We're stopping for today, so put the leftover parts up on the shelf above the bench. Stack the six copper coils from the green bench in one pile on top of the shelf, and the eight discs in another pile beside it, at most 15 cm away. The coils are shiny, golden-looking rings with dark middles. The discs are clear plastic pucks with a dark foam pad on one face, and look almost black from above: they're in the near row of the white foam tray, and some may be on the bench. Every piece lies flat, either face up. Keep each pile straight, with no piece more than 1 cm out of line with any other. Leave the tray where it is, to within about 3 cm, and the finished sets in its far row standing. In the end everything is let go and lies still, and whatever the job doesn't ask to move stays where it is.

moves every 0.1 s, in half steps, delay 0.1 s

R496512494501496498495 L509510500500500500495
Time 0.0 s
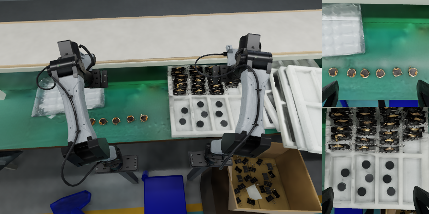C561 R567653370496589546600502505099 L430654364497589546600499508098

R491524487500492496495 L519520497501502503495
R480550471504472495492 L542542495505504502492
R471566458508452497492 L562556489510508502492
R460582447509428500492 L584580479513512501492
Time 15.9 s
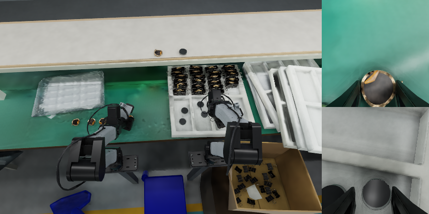C561 R587720349554583513522501402046 L456728358522577560594500466043

R497522488493498501500 L501504498497498501492
R498516490 L501490498498498499495
R496512494 L501478498498500499495
R497512492497498501495 L501438503500500500506
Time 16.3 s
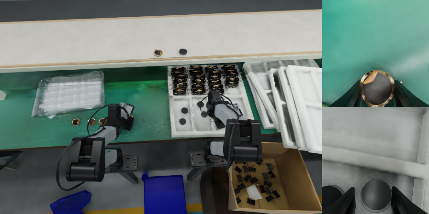C561 R587722349554583512522499403046 L456728357522578559594499466041

R497510492497498501495 L502404510
R497510492497498501492 L510352540513500499500
R496510489497498501492 L518320561518500499500
R496508494497498501492 L534318579518500499500
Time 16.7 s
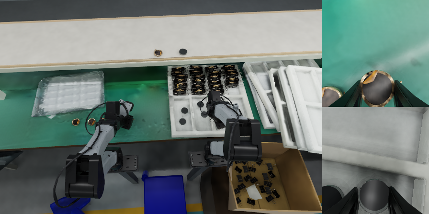C561 R587722349554583512522499403037 L457717355522582553594497465041

R497504497499498502492 L547328589516500498500
R496490498500498500492 L557348598512498499500
R496478498500498500495 L560360600509496500500
R497442503502498501495 L561364602507494499500
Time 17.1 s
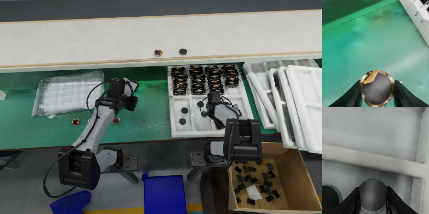C561 R587722347554583510523497403034 L468689371525580555592499461041

R496406514504496502506 L562362605507494499500
R476368553513478501500 L562364609510494498500
R457350580514460502500 L566368611510494498500
R431358598512438503500 L565384613510494498500
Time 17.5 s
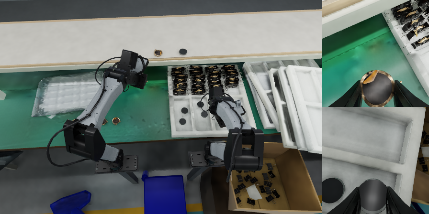C561 R585709348554584511528494404034 L478672386524580555592499461041

R416370607510426502500 L565398617510496498500
R406386605504418502500 L555424606507496499500
R404398601497412501500 L547442594507496499500
R403404599496408500500 L531458567507496499500
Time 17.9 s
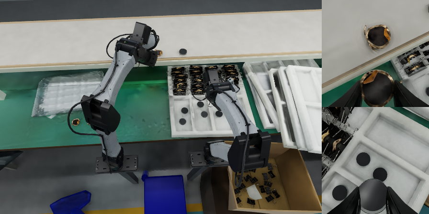C561 R573690365544583534561500421034 L489659405524580556592499462041

R402406596496404500500 L521466547508498497500
R400404595498402499500 L509472524507498499500
R395404595498400499500 L503476512505498498500
R388402601500398500500 L501482507
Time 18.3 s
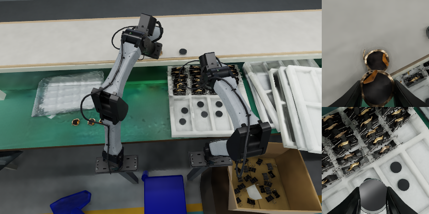C561 R560676381526583549589499455034 L493656412523579557593499463041

R381402602499398502500 L500484504
R380410604499406502500 L500486504
R380416604501414503500 L500486504
R393432592503432503500 L500490504
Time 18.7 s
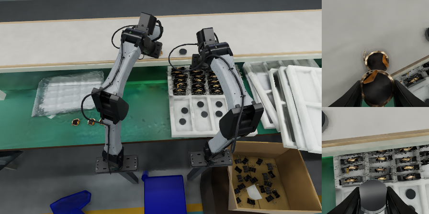C561 R545662399502585553600498499034 L493655412524578557593499463041

R407446579504446506500 L501494503
R430460552504466506500
R447468535504478506500
R462474516504486506500
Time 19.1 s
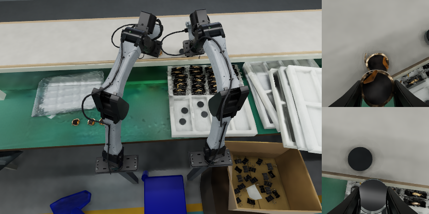C561 R534657412491585551597498522034 L493654413523578558593499463041

R473478507504492506500
R478484499504494506500
R481486498502494505500
R481486498502494505500
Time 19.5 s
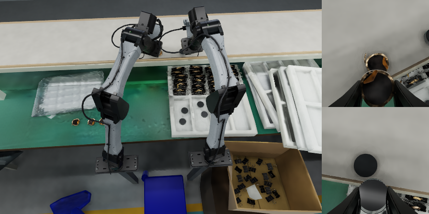C561 R532655414489585552597498524034 L493654413523578558593499463041

R481486498502494505500
R483490499502496505500
R489496500
R496500500
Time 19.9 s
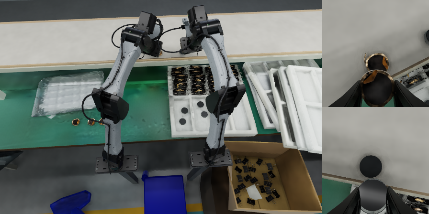C561 R530654414486584552596499527034 L493654413523578558593499463041

hold
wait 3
R499504508 L502508505
R495510515 L504514511
R490522531 L511528525
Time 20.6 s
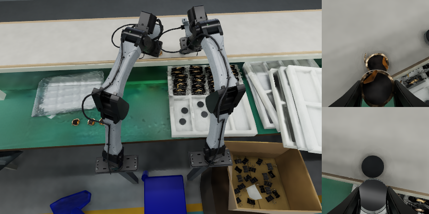C561 R530654414486584552596500527034 L493654413523578558593499463041

R485530542 L517542536
R486530540 L517550536
R489528534 L514544533
R493514525 L508528521
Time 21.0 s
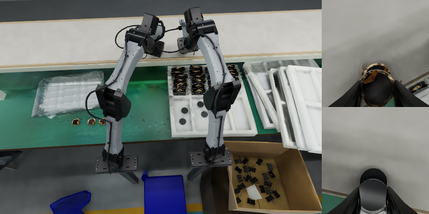C561 R528661420486585551596500527034 L496660419524578558593499463041

R494504517 L505520513
R497496512 L502510510
R499496508 L502506505
R499496506 L502504505
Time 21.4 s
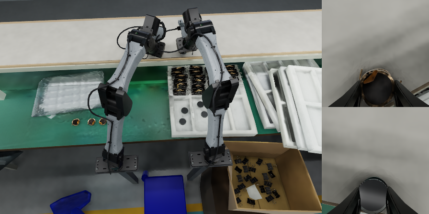C561 R527662422486585551596500527034 L496662420523578558593499463041

R498498504 L500506504
R500498504 L500506504
R498498504 L501506503
R501498503500500500514 L499506502500502500514
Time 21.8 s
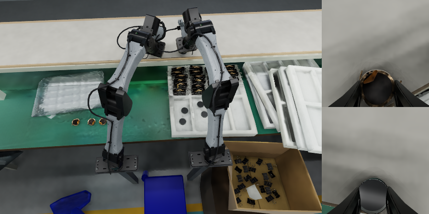C561 R527661422486584552596500527034 L497662420524578558593499463041

R501498503500500500513 L500508500499502502513
R502500501500500500507 L499510497497502501507
L499510497
R502502496 L499506497
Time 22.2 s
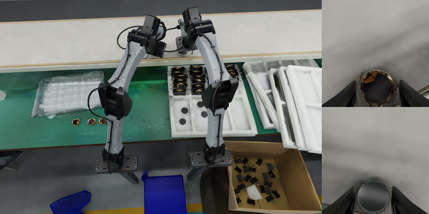C561 R527661423485584552596500527046 L497663421524578559593499463053

R502502496
hold
R502502496
R505496485498500499506 L493494490502500501505
R510490474498500499506 L489488480502500501505
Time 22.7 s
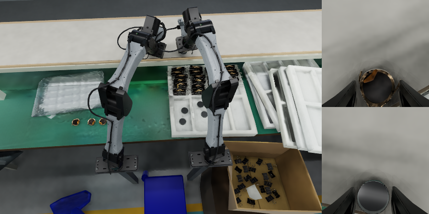C561 R527661423485584552596500527047 L497664421523578558593500463054

R522476437500502500500 L474468446
R531456402502506501500 L461448416
R552464374508526501500 L436454390505496498500
R566492363513546501500 L413464377508494497500
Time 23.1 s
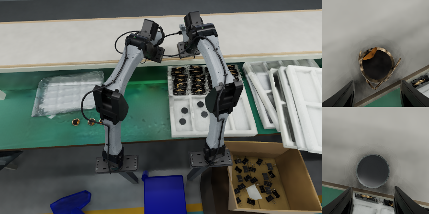C561 R530662413487586549597500526051 L493665412523580556593500462057

R577550364507568499500 L399494375508492497500
R582588377503586499500 L389522386506490496500
R585610394503598499500 L393554397503490499500
R588614404505606498500 L400572402501492498500
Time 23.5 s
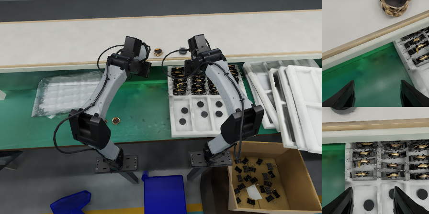C561 R539670390502585553600500497051 L477667392520578559595501467057

R590610407509608495500 L402578405501492498500
R590606407513610495500 L404578406502492496500
R585608413516604494500 L408576408503494497500
R580612420520598496500 L411578409503496497500
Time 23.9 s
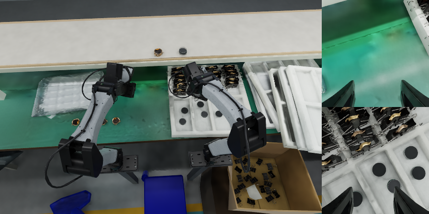C561 R550692373529586541586494450051 L459683375515579559597500475057

R564604441520578496500 L417584412503498497500
R548594458518560495500 L420588415505500498500
R530568476513538495500 L436598427505504498500
R523552484508522493500 L452604441505508498500
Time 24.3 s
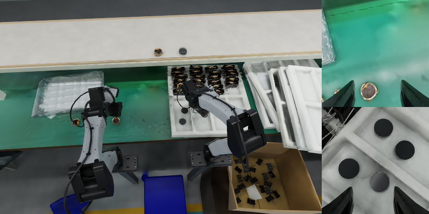C561 R558710363543584532562498422051 L441700359510579560599499485057

R517524492506512492500 L480600462505510498500
R516510494503506493500 L496590479505512498500
R514504493503502493500 L508560493503510497500
R514502493501502492500 L507542494500506496500
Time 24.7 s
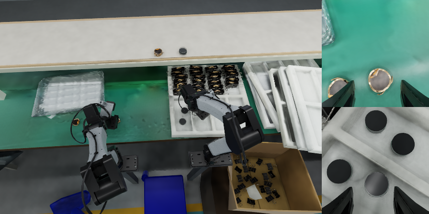C561 R559714362545584531557499418051 L436717353510578562599501483057

R514502493501502492500 L505518498
R513500495501502492500 L504504500
R511500496501500494500
R507498499 L502496501
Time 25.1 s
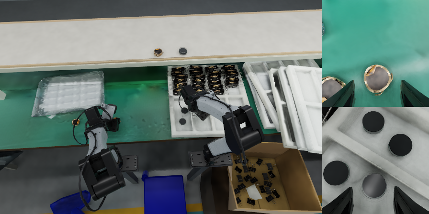C561 R560715362547583531556498417051 L436721352512579561598500482057

R504498500 L502496501
L502496501
hold
hold
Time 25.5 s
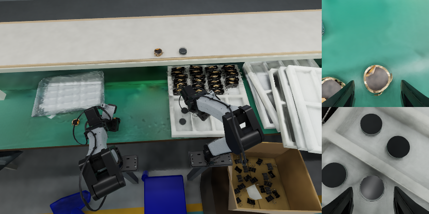C561 R561715362549582531556498417051 L437721352512578561598499481057

hold
hold
hold
hold
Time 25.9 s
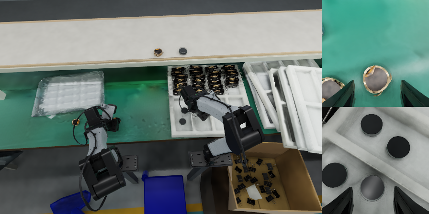C561 R561715362548582531556498417051 L437721353513578561598498481057

hold
hold
R502510501 L500510504
R503520503 L500520509
R504532502 L502532510
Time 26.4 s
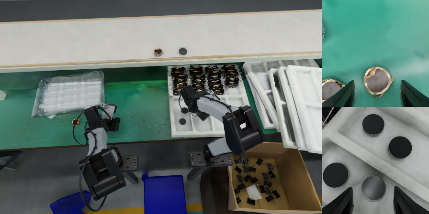C561 R560715362548582532557499418051 L436721353512577563598499481057

R505540498 L504540506
R508540493493502497500 L505538502
R506536492493502497500 L507534499
R507528494495502498500 L505526498
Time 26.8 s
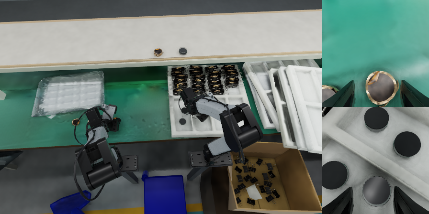C561 R560720363547582534558500418051 L436726355513576563598500481057

R507522494 L503520497
R504514495 L503512497496498500495
R503512497495504498500 L503508499496498500495
R503510499496504498495 L503506499497498501492
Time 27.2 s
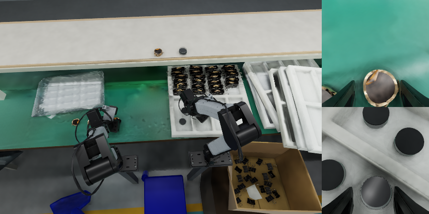C561 R560722363547582533558500418051 L436728355513577563598499481055

R503508499496502498495 L502506501497498501492
R502504501498502499492 L503506499497500501492
R502504501498502499492 L501506498497498501492
R502504501498502499492 L500504500498498499492
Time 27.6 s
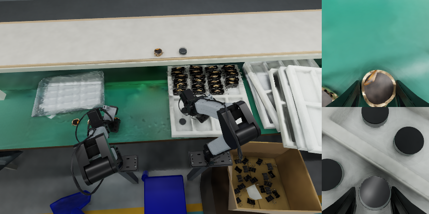C561 R560722362548582533558499418043 L436728355513577563598499481043

R502504501498502499492 L499504497498498499492
R502502501500502500492 L499504497498500499492
R501500503500502500492 L501504498498500499495
R501498503500502500492 L501502498498500499495
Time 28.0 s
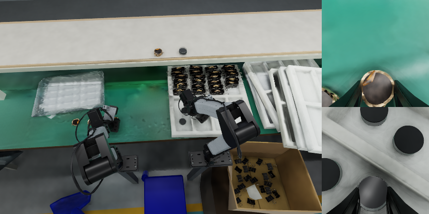C561 R560723362548582532558498418034 L436728355512577563598499482041

R501498503502502501495 L501502498498500499506
R501498503502502501495
R501498503500502500506
hold
